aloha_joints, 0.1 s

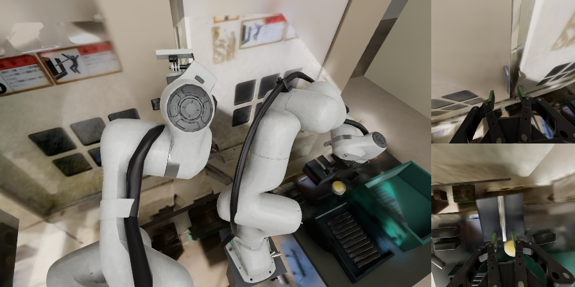R joints -30 33 -46 -124 56 135 -123, 169 -756 85, 23 3 -97, 14 -99 0, 40. L joints 6 -71 -39 -135 -20 124 -21, 298 -75 631, 81 -4 -59, -5 -100 0, 63. Camera -223 -19 1049, 60 -20 -77, -31 -95 0
[0.107, -1.236, -0.680, -2.351, -0.350, 2.172, -0.360, 0.71, -0.522, 0.571, -0.800, -2.161, 0.985, 2.359, -2.153, 0.46]

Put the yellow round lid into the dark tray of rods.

[0.083, -1.297, -0.583, -2.380, -0.302, 2.085, -0.331, 1.00, -0.515, 0.565, -0.807, -2.164, 0.970, 2.360, -2.138, 0.46]
